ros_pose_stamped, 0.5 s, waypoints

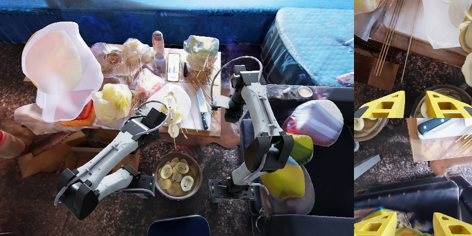R 280 -195 645, 1 2 -100, 98 -17 1, 34. L 217 173 589, 49 17 -85, 29 -96 -3, 19. Camera -138 17 1363, 48 2 -88, 5 -100 0
right_pose: {position: {x: 0.2804, y: -0.1951, z: 0.6452}, orientation: {x: -0.766, y: -0.642, z: -0.012, w: 0.003}}
right_gripper: {position: 0.0335}
left_pose: {position: {x: 0.2171, y: 0.1726, z: 0.5886}, orientation: {x: -0.952, y: -0.137, z: -0.267, w: 0.053}}
left_gripper: {position: 0.0194}

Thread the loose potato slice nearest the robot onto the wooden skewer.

right_pose: {position: {x: 0.2807, y: -0.1949, z: 0.6454}, orientation: {x: -0.766, y: -0.643, z: -0.012, w: 0.003}}
left_pose: {position: {x: 0.2275, y: 0.1940, z: 0.6196}, orientation: {x: -0.958, y: -0.099, z: -0.267, w: 0.034}}
left_gripper: {position: 0.0204}
